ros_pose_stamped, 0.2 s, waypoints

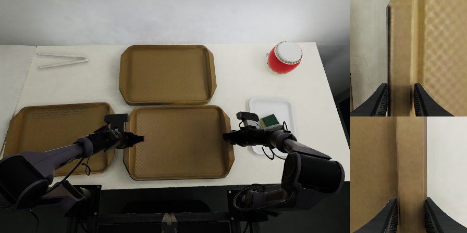R 245 -248 63, 21 42 -88, 6 -90 -42, 25. L 220 163 67, 26 -9 -96, 6 -99 11, 27. Camera -12 -13 942, 36 -1 -93, 3 -100 2
right_pose: {position: {x: 0.2452, y: -0.2480, z: 0.0632}, orientation: {x: -0.970, y: -0.005, z: -0.111, w: 0.218}}
right_gripper: {position: 0.0254}
left_pose: {position: {x: 0.2205, y: 0.1633, z: 0.0668}, orientation: {x: 0.990, y: 0.039, z: 0.130, w: 0.048}}
left_gripper: {position: 0.0271}

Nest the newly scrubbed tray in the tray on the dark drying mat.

right_pose: {position: {x: 0.2463, y: -0.2479, z: 0.0645}, orientation: {x: -0.970, y: -0.008, z: -0.115, w: 0.214}}
right_gripper: {position: 0.0000}
left_pose: {position: {x: 0.2193, y: 0.1665, z: 0.0673}, orientation: {x: 0.990, y: 0.040, z: 0.127, w: 0.044}}
left_gripper: {position: 0.0000}
